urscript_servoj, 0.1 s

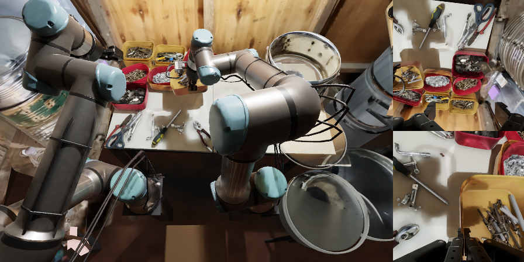R joints 102 -81 111 -125 -80 97, 481 37 144, 6 18 -98, 99 9 7, 4. L joints 73 -125 111 -103 -82 -16, 378 315 429, 47 1 -88, -3 100 0, 88. Camera -181 -5 982, 46 2 -89, -1 -100 -2
servoj([1.7855, -1.4099, 1.9346, -2.1891, -1.4014, 1.7008]) # right
rq_move(244) # right
servoj([1.2784, -2.1864, 1.9344, -1.7933, -1.4254, -0.2869]) # left
rq_move(0) # left

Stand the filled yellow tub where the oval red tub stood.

servoj([1.9839, -1.3710, 1.9178, -2.2869, -1.4188, 2.0249]) # right
rq_move(255) # right
